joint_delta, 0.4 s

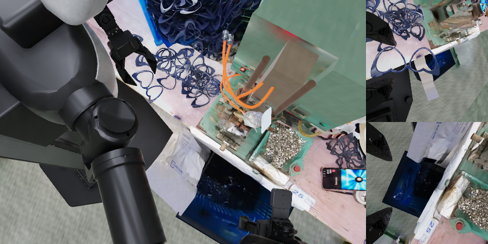R joints 115 -67 -74 -98 -34 11 41, 162 -625 127, 13 11 -99, 69 -72 1, 92. L joints -52 48 -90 -146 42 57 -1, 169 -49 157, -2 -63 -77, -99 13 -8, 65. Camera 44 -390 1204, 12 14 -98, 77 -64 0

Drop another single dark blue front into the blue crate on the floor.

R500500500500500500500501 L443452491505463584456486
